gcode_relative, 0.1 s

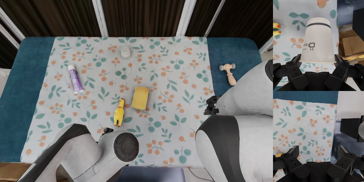R 330 -242 305, -2 0 -100, -100 -2 2, 85. L 304 136 112, 12 38 -92, -97 25 -2, 70. Camera 211 -16 867, 41 0 -91, -3 -100 -1

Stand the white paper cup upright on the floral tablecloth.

T2 G91 G1 X-0.8 Y-2.1 Z-0.2 A4.1 B-1.1 C-0.1 S70.4
